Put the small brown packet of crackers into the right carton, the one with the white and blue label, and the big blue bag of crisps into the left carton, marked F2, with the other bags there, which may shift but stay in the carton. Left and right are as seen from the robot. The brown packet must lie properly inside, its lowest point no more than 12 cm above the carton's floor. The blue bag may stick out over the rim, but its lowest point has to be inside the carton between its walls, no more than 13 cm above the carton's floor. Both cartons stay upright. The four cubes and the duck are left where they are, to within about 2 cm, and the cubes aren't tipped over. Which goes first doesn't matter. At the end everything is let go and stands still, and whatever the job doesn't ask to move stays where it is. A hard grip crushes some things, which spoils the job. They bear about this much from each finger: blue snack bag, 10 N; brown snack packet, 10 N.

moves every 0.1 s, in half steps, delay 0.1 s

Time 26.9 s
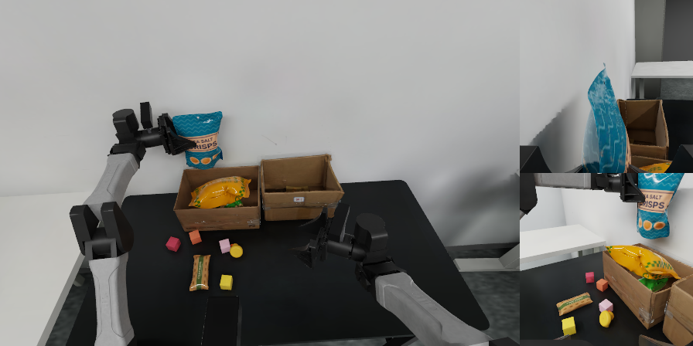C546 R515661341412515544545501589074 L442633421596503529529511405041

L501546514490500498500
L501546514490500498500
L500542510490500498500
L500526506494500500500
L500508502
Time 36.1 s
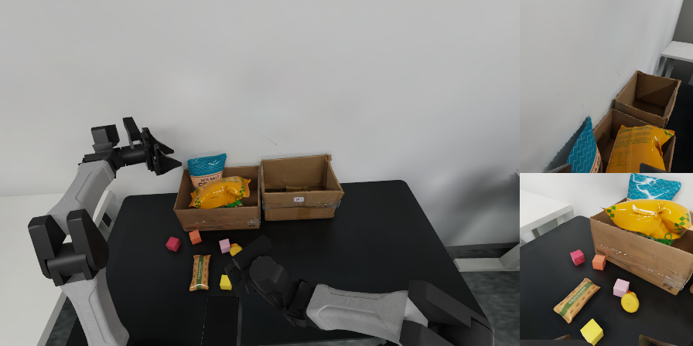C546 R475680329444543571580504561074 L427641409583522551553499415073

R434512495492534500500 L500504500
R413520486490534498500
R433514487492526502500
R431512489492528504500
R427514487490530502500
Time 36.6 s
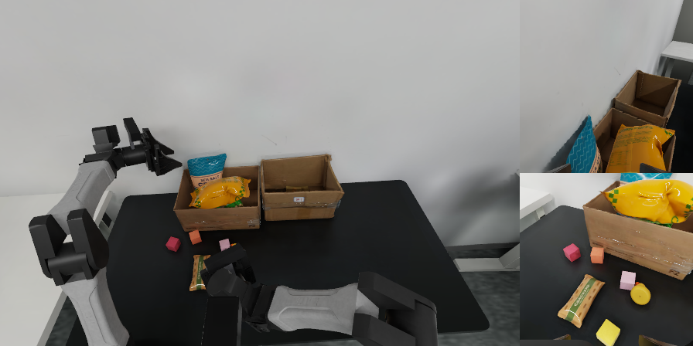C546 R465684328460550577589502545074 L427641409583522551553498415073

R407520480490532502500
R425516479492524506500
R425516481494526506500
R423522481492530502500
R405528478490532504500
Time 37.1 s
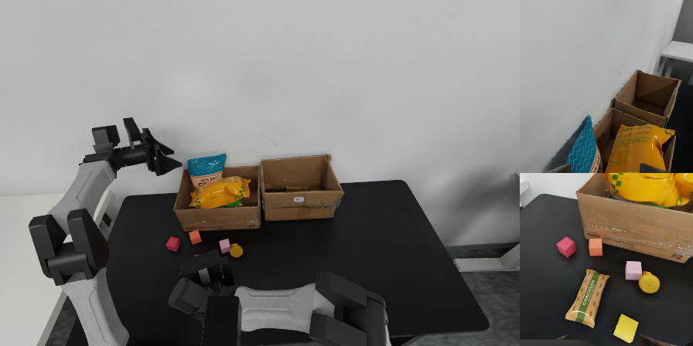C546 R452689325477558579595497530074 L427641409583522551553498415073

R423524479494524510500
R433536489494524510500
R446546496492524504500
R446554498492524504500
R460560498494518506500
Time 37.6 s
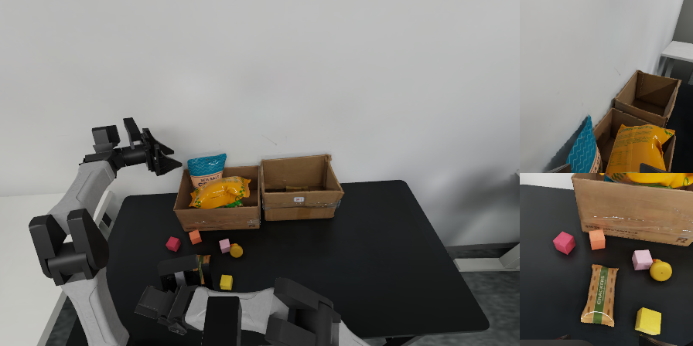C546 R441696324491562578599496515074 L427641409583522551553498415073

R472552501496514506500
R480542503496510504500
R484536503496508502500
R486534501496506502500
R490534502496506500500
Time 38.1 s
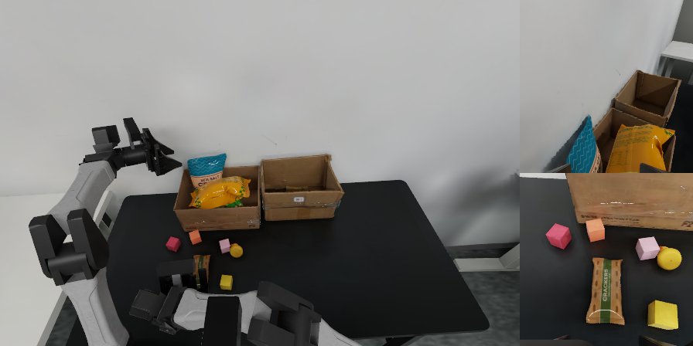C546 R438702325495563577600498509074 L427641409583522551553498415073

R492536504496506500500
R492536506496506500500
R494536506496506500500
R494532504
R494526502
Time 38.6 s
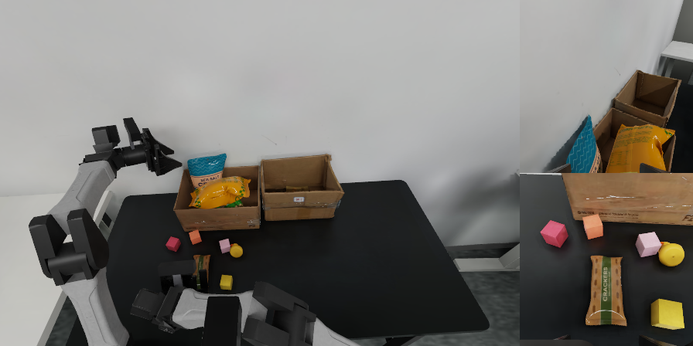C546 R438706326497564577600498506074 L427641409583522551553498415073

R494522500
R492518500
R492518500
R492518500
R496518498
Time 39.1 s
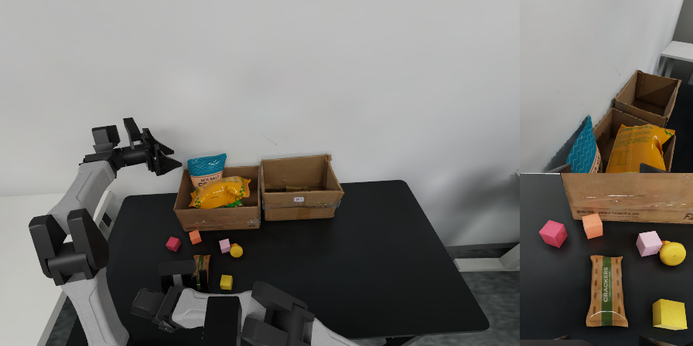C546 R437706326497564577600498505074 L427641409583522551553498415073

R500514496
R498506496
hold
hold
hold
